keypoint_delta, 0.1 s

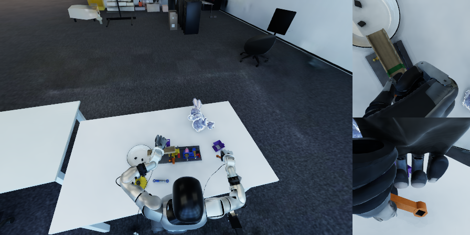R 332 956 467, -16 99 -4, -18 -7 -98, 9, tips 8 -85 131, 7 -106 130, 13 -77 86, 27 -80 86, 39 -82 70. L -89 843 513, -12 91 40, 34 -34 88, 26, tips 8 73 134, 4 112 133, 10 78 86, 25 81 82, 38 84 71. Camera 1011, 1 75 66, 100 -2 0

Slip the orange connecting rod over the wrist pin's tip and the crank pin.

R464502545466493485470492503t500500500m500500500r500500500 L533512463523470535503475562m500500500l500500500
